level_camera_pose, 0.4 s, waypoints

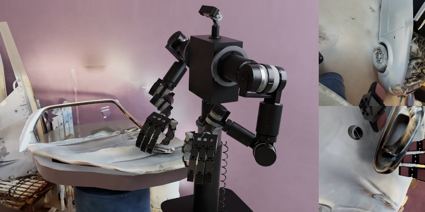R -17 802 1576, 41 53 -74, -88 4 -47, 74, tips -36 88 162, 6 175 198, -8 196 171, -15 207 137. L 152 791 1327, -87 36 -33, -44 -28 85, 122, tips -34 -91 164, 69 -223 214, 64 -250 188, 61 -267 155. Camera 999, 0 34 94, 100 0 0
R496701644541553426412504453074t500500500i500500500m500500500r500500500 L538698582413536467456472585122t500500500i500500500m500500500r500500500

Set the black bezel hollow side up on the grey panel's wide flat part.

R496703637542553427412504452073t499500500 Lr499500500
